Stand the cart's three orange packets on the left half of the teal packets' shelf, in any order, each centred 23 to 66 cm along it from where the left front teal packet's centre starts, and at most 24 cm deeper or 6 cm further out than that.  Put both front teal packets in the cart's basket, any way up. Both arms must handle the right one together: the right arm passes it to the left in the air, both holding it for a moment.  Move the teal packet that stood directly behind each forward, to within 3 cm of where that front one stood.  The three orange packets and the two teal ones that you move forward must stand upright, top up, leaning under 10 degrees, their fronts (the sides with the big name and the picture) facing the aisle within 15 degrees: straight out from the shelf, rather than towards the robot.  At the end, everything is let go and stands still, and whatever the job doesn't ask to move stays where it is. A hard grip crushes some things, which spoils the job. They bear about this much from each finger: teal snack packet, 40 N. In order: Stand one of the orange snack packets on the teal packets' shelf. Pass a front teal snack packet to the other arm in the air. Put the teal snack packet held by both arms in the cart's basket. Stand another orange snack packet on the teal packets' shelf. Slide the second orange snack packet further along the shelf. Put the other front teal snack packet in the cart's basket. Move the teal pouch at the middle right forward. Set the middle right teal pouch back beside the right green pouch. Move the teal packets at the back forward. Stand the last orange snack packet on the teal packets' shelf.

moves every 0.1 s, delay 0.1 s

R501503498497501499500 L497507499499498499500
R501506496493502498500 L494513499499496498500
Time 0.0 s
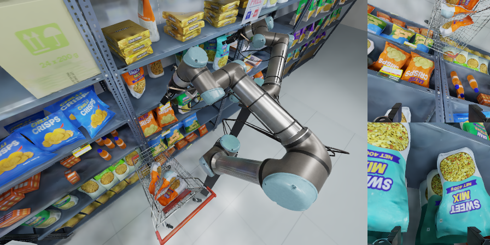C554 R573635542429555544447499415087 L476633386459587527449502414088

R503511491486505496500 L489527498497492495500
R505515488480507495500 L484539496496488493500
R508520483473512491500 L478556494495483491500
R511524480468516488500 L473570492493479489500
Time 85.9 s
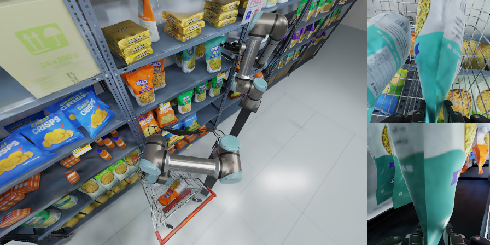C554 R570649561403478490513489401029 L415830365468580552423510438026

R499503500 L504502498
R500502500 L504502498
L504502498
L503502498
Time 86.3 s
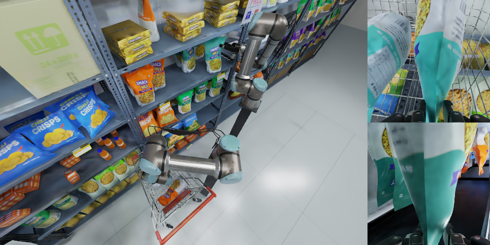C554 R570650561403478490513488401029 L415830365468580552423510438026

L503502498
L503502497
L503502497
L504502497
L504502498
L504502498
R500500500500500501540 L502501499499500499540
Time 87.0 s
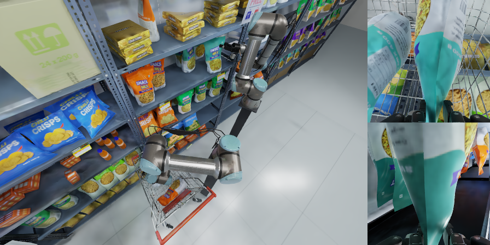C554 R570650561403478490513488402029 L415830365468580552423510438026

R500500500500500500540 L501500500499500499540
R500500500500500500540 L501500500499500499540
R500500500500500500540 L501500499499500499540
R508502501500501500540 L500492499499500499540
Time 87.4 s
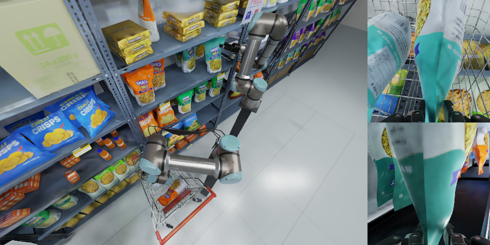C554 R570650561403478490513488402038 L415830365469580551423510438035

R515504502500503500534 L499482499500500499540
R530507504500506500519 L497465498500500500529
R543510505499509500511 L495451498500500500522
R557511507499516499510 L496431501500502501522
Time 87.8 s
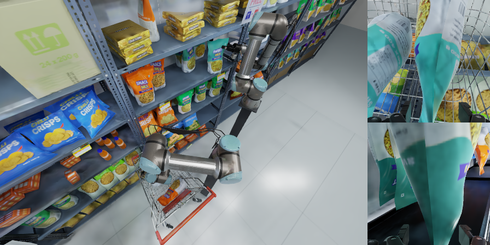C554 R573651562403478492511488401072 L414827365469580551423510437070

R567511509498521497505 L498416505501504502514
R548499512496531492500 L509408521501512506500
R526487514494540488500 L520405536502520509500
R502479514494545484500 L533409553503529513500
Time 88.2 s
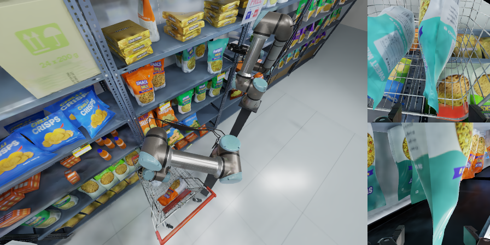C554 R587653564402480509494486401080 L414809367470580552420509441088

R485476513494548483500 L542413564504534516500
R479477509495548483500 L550418571505538520500
R478480505497548484500 L554421575506541522500
R483482497498546487500 L558424577507542524500
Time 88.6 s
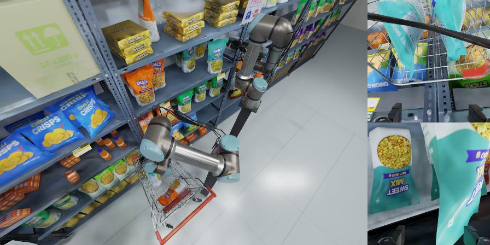C554 R585646567411495546455485412080 L423788381475575562407500464088

R488482490499543490500 L560425577508543526500
R495480479499539494500 L562426577509543528500
R500480471499536497500 L563427577511543529500
R505480460497531500500 L564427576512543531500
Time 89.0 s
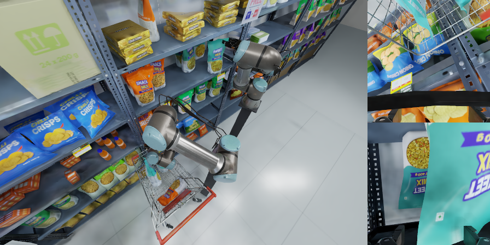C554 R581642566433504574426490434080 L436770400485566573402480498088

R508480452495528501500 L565427575513543532500
R513478442492523502500 L565426574514543533500
R516476435491520502500 L566426574516543535500
R522473426488516501500 L566426573517542536500
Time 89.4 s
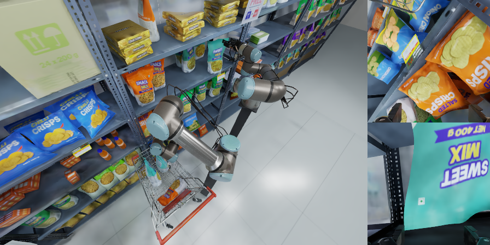C554 R582638556453507588412487454080 L451753418497556583415455528088

R526472419487514500500 L566426573519542537500
R532470412485509497500 L566425573521541538500
R537468406485506495500 L566425573522541539500
R542467405486500492500 L565425573524540540500
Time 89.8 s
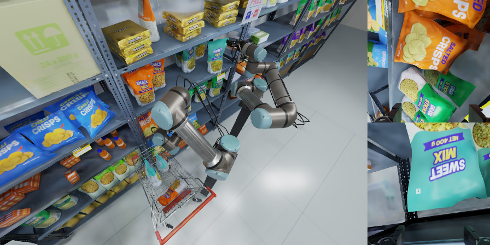C554 R587632538463517591407483466080 L467736436513544589446428544088

R547465407487495490500 L564425572526539541500
R549464413489489487500 L563425573528537542500
R550463420491484486500 L563425573529536542500
R548463431495478485500 L562426573531535542500
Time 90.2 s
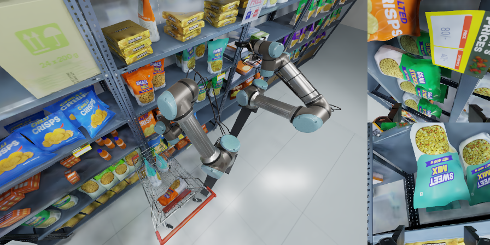C554 R596624515463531587407485466080 L482718454529533590488408538088

R545463440497475485500 L561426574533534542500
R539466452500474487500 L560427575534532541500
R533469462501474489500 L559427576536531541500
R526476473502478492500 L559428578538529541500
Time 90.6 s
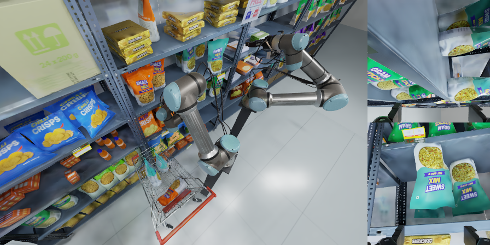C554 R607616499451540578414495449080 L496701472545523586529405510088

R520481481502482494500 L558429579539528540500
R513487489501488496500 L558430580541526539500
R508492494501493498500 L559430580542525538500
R504495497500496499500 L560432579544525536500
